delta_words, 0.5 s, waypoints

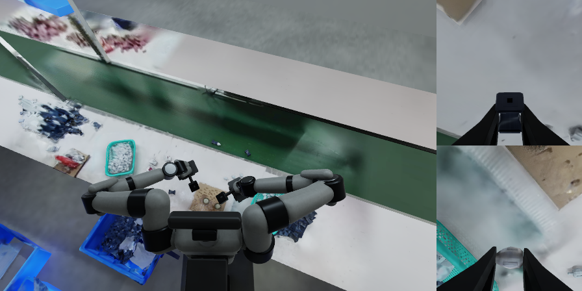R 70 1109 367, -2 100 -1, -47 0 88, 23. L -186 1129 495, -12 97 23, -89 0 -45, 19. Camera 1198, -2 86 50, 100 2 0

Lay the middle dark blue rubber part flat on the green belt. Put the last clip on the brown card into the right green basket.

R right 133 down 16 near 13 tipaway 1 cw 2 tipright 1 close 10 L right 133 up 6 away 80 ccw 1 tipright 1 close 13
